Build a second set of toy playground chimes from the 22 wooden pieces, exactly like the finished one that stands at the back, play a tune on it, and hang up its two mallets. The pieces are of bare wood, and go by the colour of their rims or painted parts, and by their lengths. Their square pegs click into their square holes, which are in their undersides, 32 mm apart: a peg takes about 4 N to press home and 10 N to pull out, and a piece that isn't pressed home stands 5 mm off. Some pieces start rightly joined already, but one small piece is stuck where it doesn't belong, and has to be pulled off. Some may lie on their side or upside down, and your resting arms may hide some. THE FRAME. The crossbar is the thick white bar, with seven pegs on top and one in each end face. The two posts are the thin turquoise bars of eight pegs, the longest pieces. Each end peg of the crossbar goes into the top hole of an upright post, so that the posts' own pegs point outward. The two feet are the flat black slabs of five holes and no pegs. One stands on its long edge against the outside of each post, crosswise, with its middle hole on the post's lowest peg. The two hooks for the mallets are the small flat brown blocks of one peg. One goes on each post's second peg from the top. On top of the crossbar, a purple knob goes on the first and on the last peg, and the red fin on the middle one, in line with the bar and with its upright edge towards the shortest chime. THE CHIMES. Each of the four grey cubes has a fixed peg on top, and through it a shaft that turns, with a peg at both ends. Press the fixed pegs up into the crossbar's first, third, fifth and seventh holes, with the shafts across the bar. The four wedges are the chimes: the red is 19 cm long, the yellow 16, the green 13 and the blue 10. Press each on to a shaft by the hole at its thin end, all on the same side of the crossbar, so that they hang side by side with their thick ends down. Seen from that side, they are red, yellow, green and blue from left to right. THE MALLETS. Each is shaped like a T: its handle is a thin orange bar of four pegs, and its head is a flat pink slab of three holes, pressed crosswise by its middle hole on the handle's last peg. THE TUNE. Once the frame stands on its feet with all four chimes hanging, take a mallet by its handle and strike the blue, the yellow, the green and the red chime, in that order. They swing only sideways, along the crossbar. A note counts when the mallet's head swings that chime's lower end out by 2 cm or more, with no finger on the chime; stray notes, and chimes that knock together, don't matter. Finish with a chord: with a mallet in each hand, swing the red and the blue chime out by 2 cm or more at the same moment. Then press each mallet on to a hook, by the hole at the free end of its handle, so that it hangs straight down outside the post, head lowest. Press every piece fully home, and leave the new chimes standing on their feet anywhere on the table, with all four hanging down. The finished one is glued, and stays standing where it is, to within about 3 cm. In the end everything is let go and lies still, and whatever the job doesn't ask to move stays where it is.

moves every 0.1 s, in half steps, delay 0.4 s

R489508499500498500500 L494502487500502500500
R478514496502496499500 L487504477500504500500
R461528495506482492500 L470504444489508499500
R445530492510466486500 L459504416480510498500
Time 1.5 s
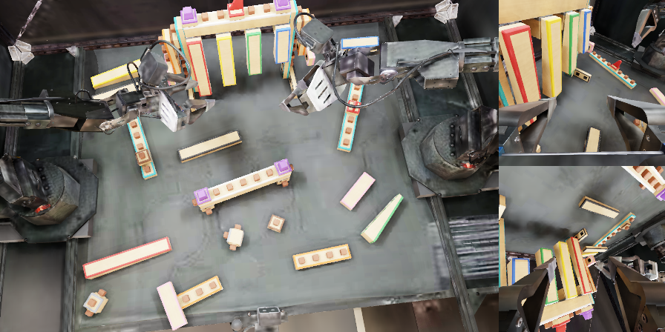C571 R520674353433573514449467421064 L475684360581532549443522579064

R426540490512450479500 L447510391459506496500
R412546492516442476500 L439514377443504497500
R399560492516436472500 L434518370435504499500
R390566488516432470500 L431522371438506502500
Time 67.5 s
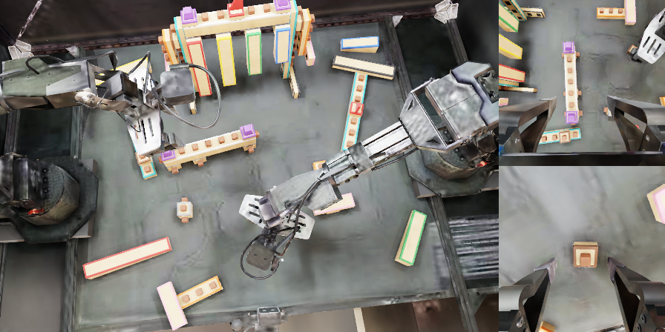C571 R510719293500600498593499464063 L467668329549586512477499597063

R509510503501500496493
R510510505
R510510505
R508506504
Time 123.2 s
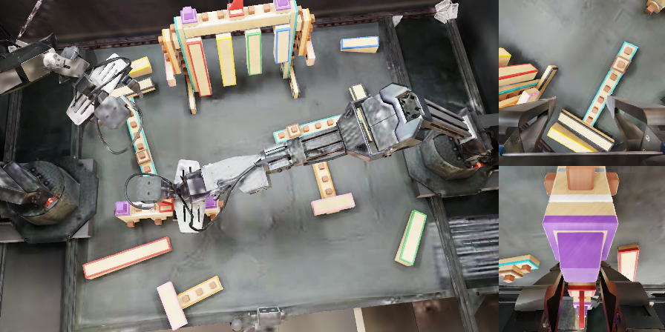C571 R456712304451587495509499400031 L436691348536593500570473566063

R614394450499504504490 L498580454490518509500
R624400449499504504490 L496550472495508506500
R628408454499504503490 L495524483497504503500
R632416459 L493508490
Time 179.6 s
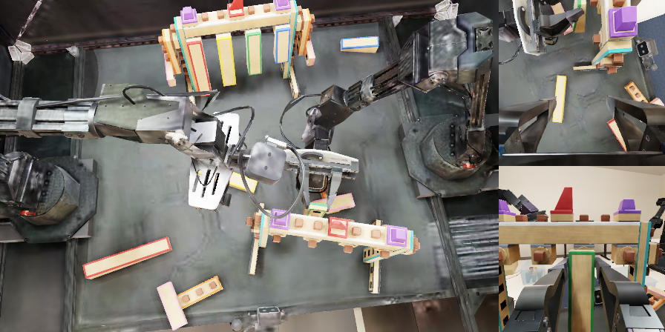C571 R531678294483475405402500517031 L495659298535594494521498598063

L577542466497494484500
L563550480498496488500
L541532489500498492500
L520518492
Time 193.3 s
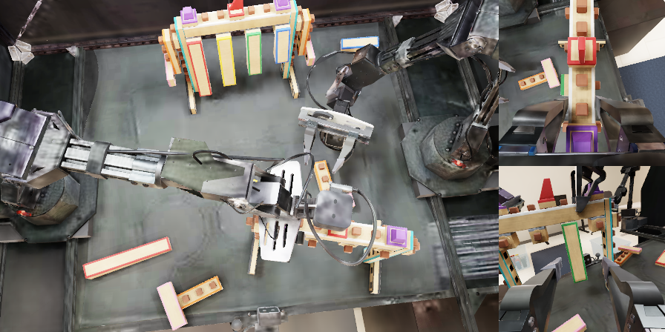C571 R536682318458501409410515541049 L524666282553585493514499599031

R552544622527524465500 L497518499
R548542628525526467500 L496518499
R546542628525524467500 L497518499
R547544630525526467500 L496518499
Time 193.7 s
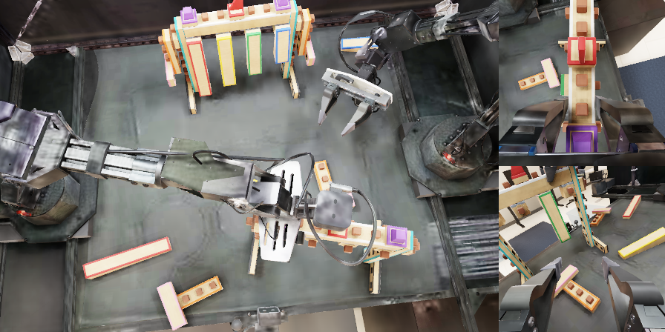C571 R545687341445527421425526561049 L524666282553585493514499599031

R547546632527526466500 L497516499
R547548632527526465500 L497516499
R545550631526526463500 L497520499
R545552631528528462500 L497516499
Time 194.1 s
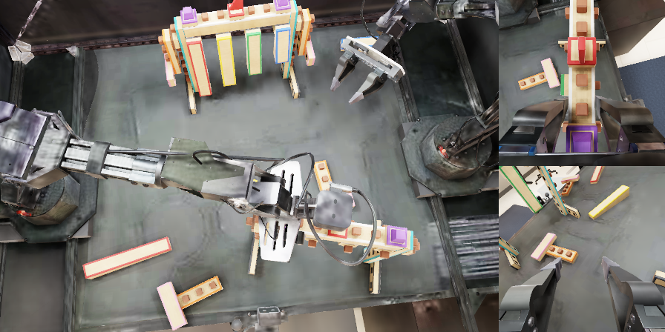C571 R554692363440550437443528577049 L524666282553585493514499599031

R543554633530530461500 L497516499
R540556630533532458500 L497520499
R539558626534534456500 L497518499
R531556606535532458500 L497518499
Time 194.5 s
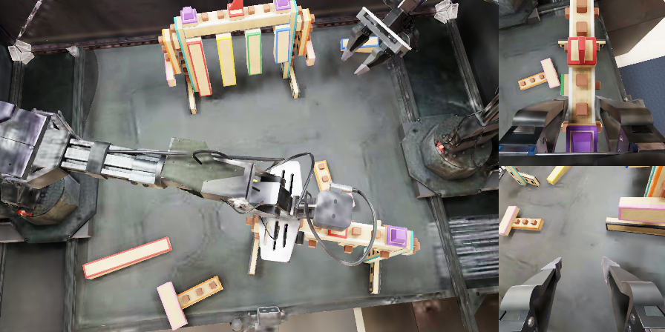C571 R562698386443570457463524590049 L524666282553585493514499599031

R523552589533530458500 L497518499
R506550559527520466500 L497518499
R491550538521512475500 L497518499
R488538516512504486500 L497518499
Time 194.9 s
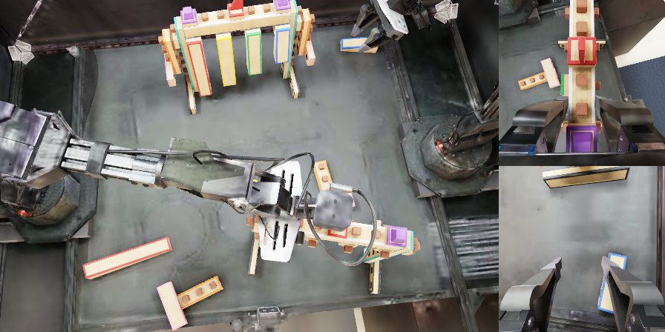C571 R569706407457589484489513599049 L524666282553585493514499599031

R491524505506498494500 L497518499
R494516495 L497518497
R496516493 L496518499
R496514493 L497520499
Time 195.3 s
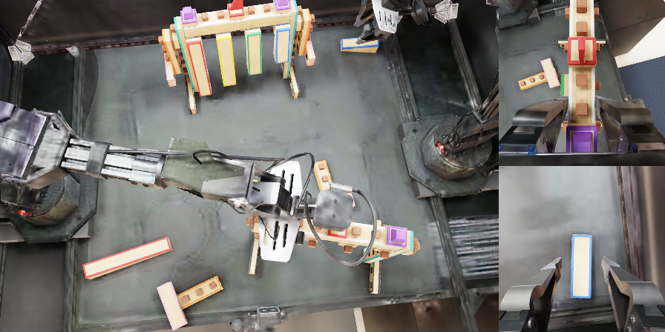C571 R571712417472596503506499600049 L524666282553585493514499599031

R497514490 L497516499
R493510492 L497516499
R496508493 L497516499
R497504497 L497518499
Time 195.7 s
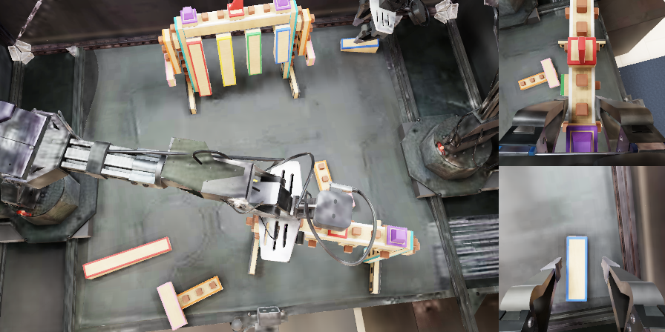C571 R571713418473596505507497600049 L524666282553585493514499599031

L497518499
L497518499
L496520499
L497518499
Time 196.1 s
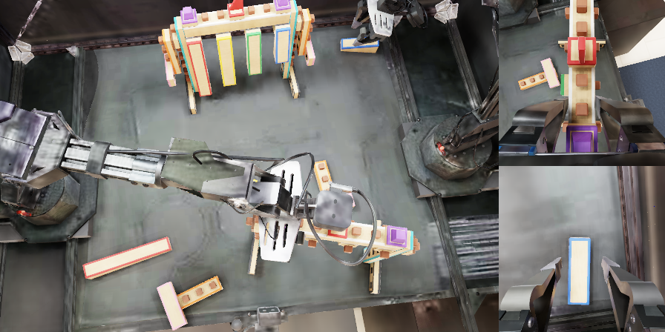C571 R570714417474597504505497600049 L524666282553585493514499599031

L497516499
L497518499
L497518499
L497518499
L497520499
L497518499
L497518499
L496518499
L495518497
L497520499
R498508501 L497518499
R496516501 L497516499
R494524500 L497516499
R492526500 L497518499
R494524500 L497518497
R494520500 L497518499
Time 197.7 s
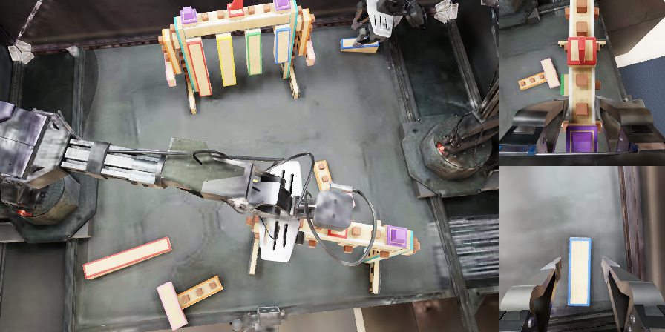C571 R570715417474597504505497600049 L524666282553585493514499599031

R496518499 L497518499
R495518497 L497518499
R496516501 L497518499
R496514499 L497520499
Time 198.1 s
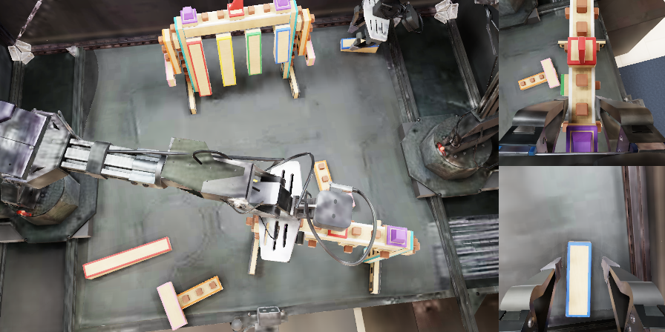C571 R569719417475597504505497600049 L524666282553585493515499599031

R496508499500500500495 L497518499
R499504498500500500495 L497518497
L496518499
L497518499
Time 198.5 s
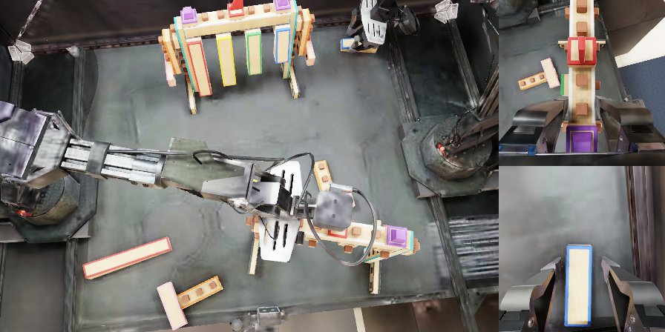C571 R568722417475597504505497600049 L524666282553585493515499599031

L497516499
L497516499
R500500500500500500492 L497518499
R500500500500500500492 L496518499
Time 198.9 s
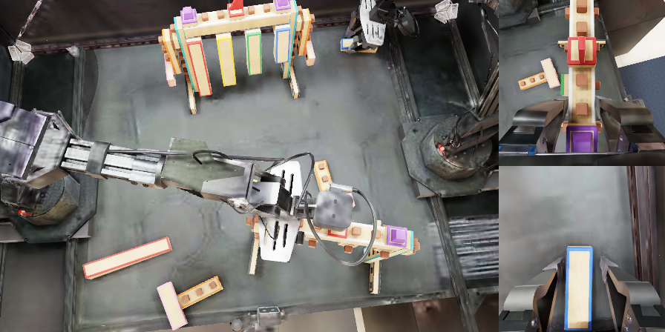C571 R568723417475597504505497600045 L524666282553585493515499599031

L497518497
L496518499
L497516499
L497518499
R500500500500500500463 L497518499
R499498503500500500463 L497516499
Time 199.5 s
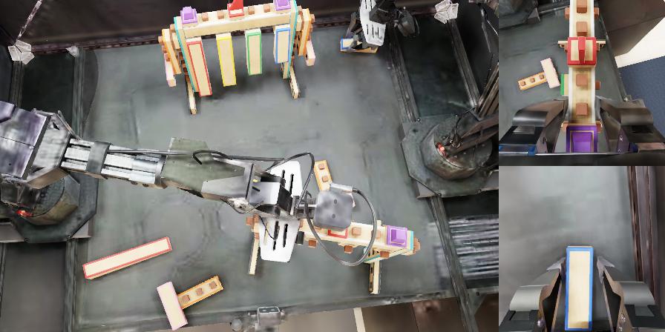C571 R568723417475597504505497600038 L524666282553585493515499599031

R500500500500500500469 L497516499
R500500500500500500469 L497518499
R500500500500500500469 L497518499
L497518499
L497518499
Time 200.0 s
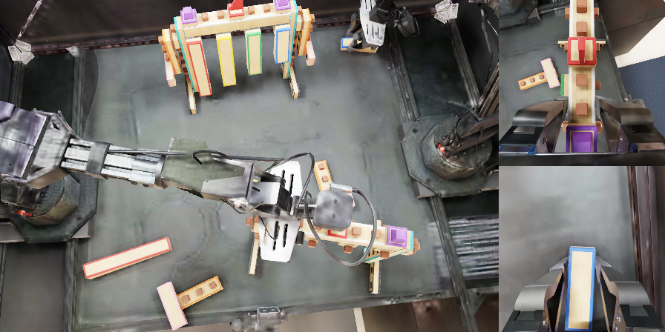C571 R568723417475597504505497600032 L524666282553585493515499599031

L497520499
L497518499
L497520499
L497518499
L497518499
L497518499
L496520499
R500486500 L497518499
R500474500 L497516499
R494448494504498501490 L497516499
R489424491509496503490 L497516499
R474414464511490507490 L497518499
R467418435508484512490 L497520499
R455424407498478520490 L497520497
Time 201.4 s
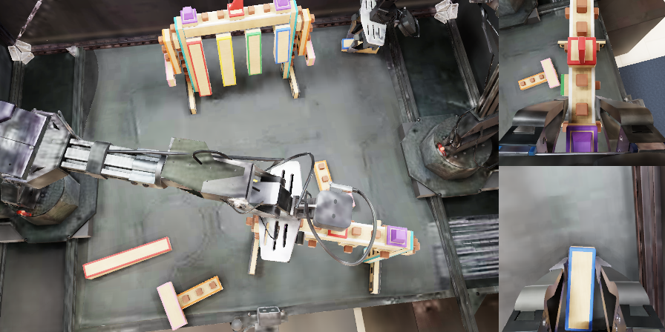C571 R568722416475597502505499600032 L524666282553585493515499599031

R447430389487472527490 L497518499
R443438377477470532490 L497520499
R442442374471468536490 L497518499
R439448370466466538490 L496518499
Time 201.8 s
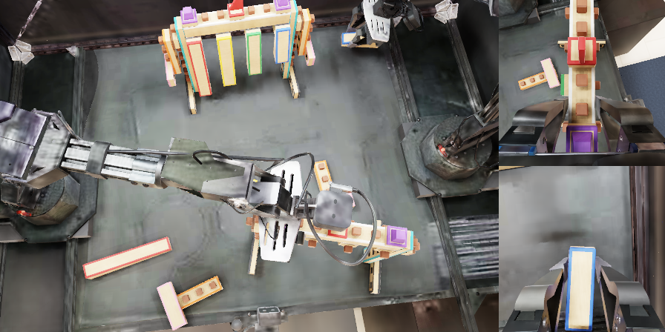C571 R564709409470595505498494600032 L524666282553585493515499599031

R438450368464464538490 L497518499
R438454366464462538490 L497516499
R441456363462460539490 L497516499
R441458363460460540490 L497518497
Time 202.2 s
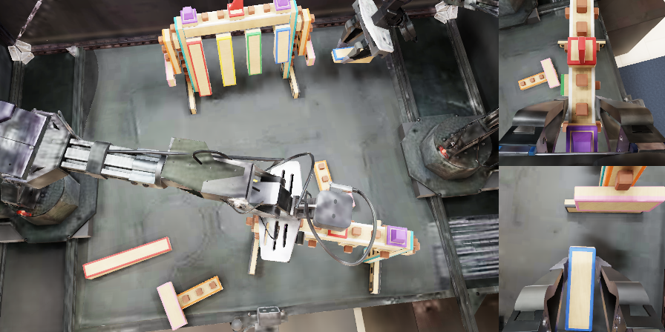C571 R555698389453587485478505598032 L524666282553585493515499599031

R441462363456458539490 L497518499
R442464365452458536490 L497518499
R442464365450458534490 L497518499
R445468364448458535490 L497518499
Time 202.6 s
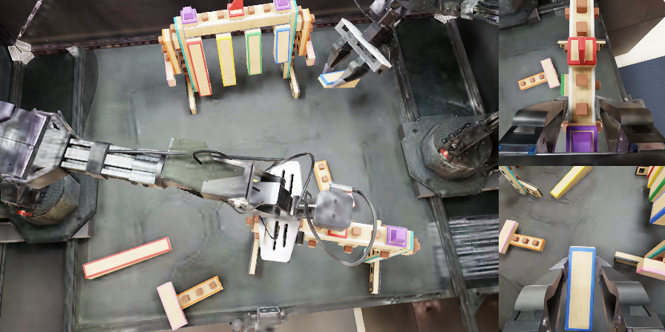C571 R545691368442568456453516587032 L524666282553585493515499599031

R444466367449458537490 L497520499
R443464369447462539490 L497518499
R441464370446464542490 L496520499
R445466377448470541490 L497520499
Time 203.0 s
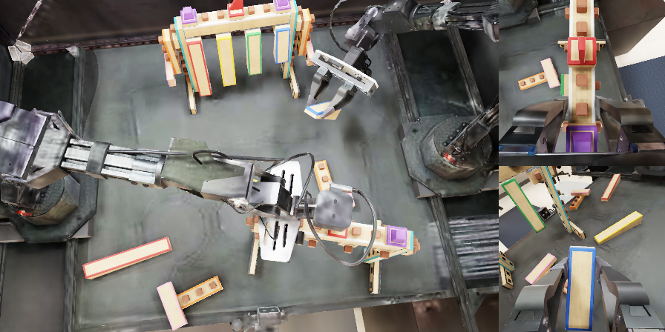C571 R535686345446539426427522565032 L524666282553585493515499599031

R449468384454472539490 L497516499
R456470398465476536490 L497516499
R461474409475478533490 L497518499
R469478422484484524490 L497518499
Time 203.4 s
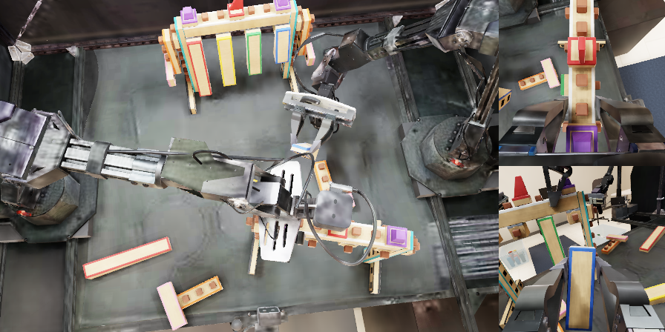C571 R526683322461502408410518538032 L524666282553585493515499599031

R476482430492490515490 L497518499
R486488460496496508490 L497518499
R490490482 L497518499
R494492500 L497518499
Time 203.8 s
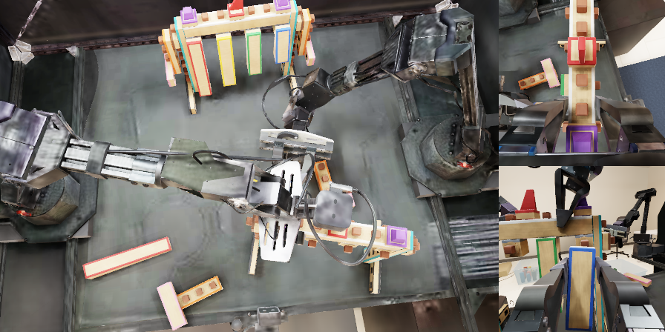C571 R518680304478478405402505521032 L524666282553585493515499599031

R493492504 L497518499
R495494504 L496518499
R495492506 L497518499
R497492503 L497516499
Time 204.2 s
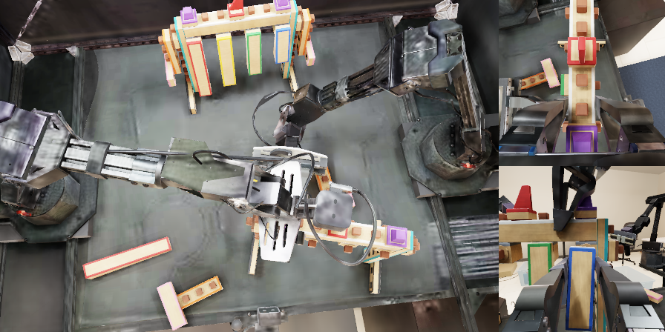C571 R516680297483475405402502517032 L524666282553585493515499599031

R498494501 L497516499
L497520499
L497520499
L496520499
L497518499
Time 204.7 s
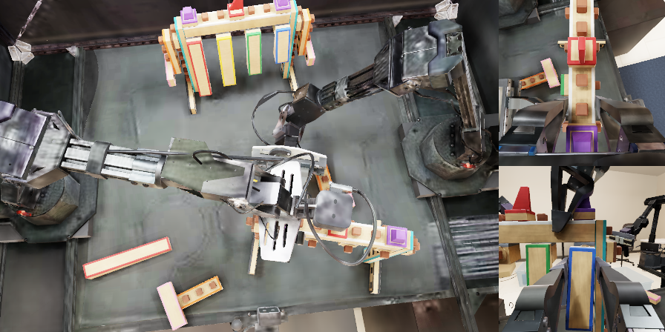C571 R516679297482474405402501518032 L524666282553585493515499599031

R497500497502500506490 L497518497
R496500493504500511490 L497516499
R497502490502500508490 L497518499
R500502494 L497516499
R502506493 L497518499
R502504493 L497518499
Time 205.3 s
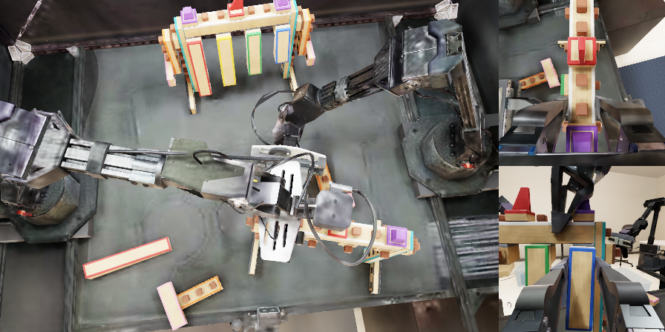C571 R515679297483474405402499518032 L524666282553585493515499599031

R502504493 L496518499
R502504493 L497518499
R502504493 L496518499
R501502496 L497518499
R499504498 L497518497
L497518497
R499502498 L497518499
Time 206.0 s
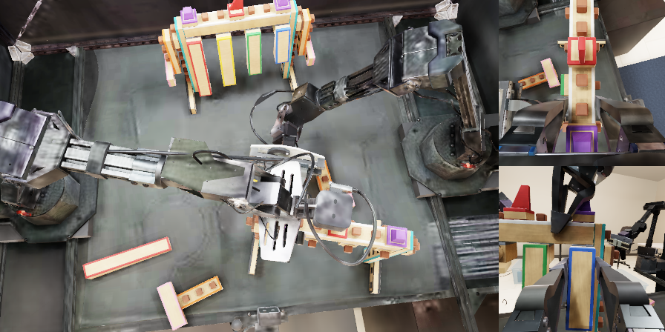C571 R515678297483474405402496519032 L524666282553585493515499599031

R499500496 L497518499
R500498494 L497516499
R498498494 L497518499
R498500494 L496518501
R498498494 L497518499
R496498495 L497516499
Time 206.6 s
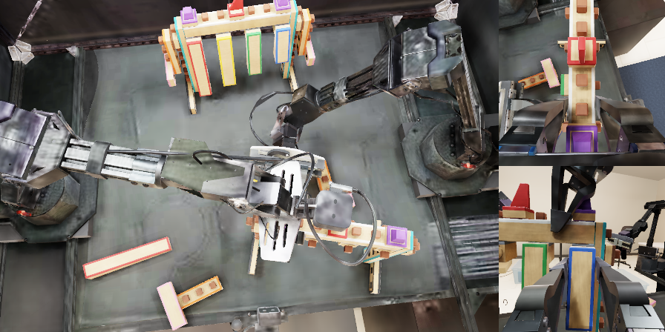C571 R515679296483474405402496519032 L524666282553585493515499599031

R498498494 L497516499
R498498492 L497518499
R499498490 L497520499
R498498492 L496518499
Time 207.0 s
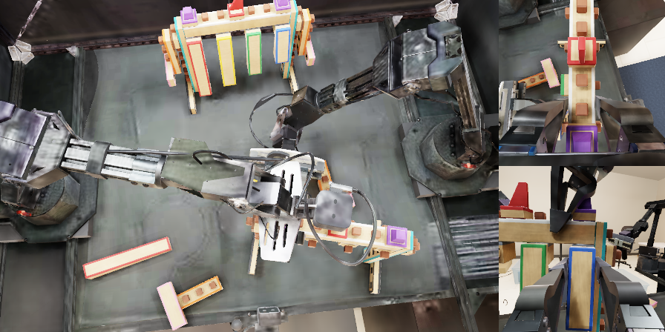C571 R515679295483474405402496519032 L524666282553585493515499599031

R499498496 L497518499
L497518499
L497516499
L497516499
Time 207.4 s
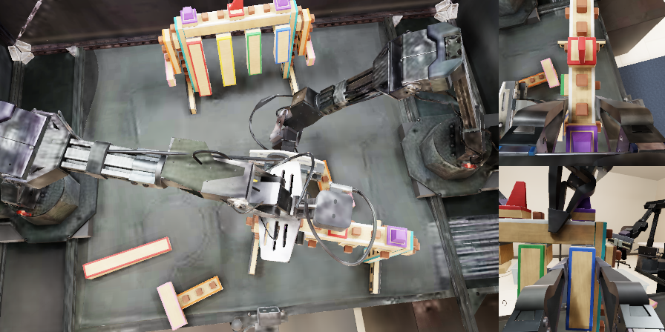C571 R514679294483474405402496519032 L524666282553585493515499599031

L497516499
L497516499
L496520499
L497520499
L497516499
R503500495 L498516501
R505500490500496500490 L499518503502498506490
R507500481 L501518516501496504490
R509500476500494500490 L503518530504494505490
R511500469500492500490 L505518542504490505490
R516500464500490500490 L506518555504488505490
R517500459500490500490 L508520567504486505490
R519500454502488499490 L509520575504486505490
R521500458503488501490 L509520575506486505490
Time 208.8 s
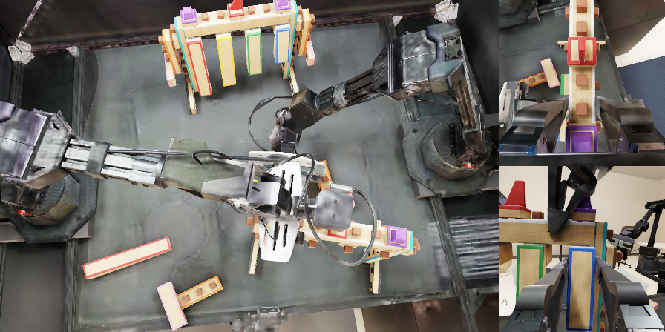C571 R514679293483474405402496518031 L524666282553585493515499599031

R519500461501490502490 L509520575506486505490
R519500461501490502490 L508518573506486505490
R519500461503490501490 L509518575506486505490
R511498476501494502490 L504516539503492503490
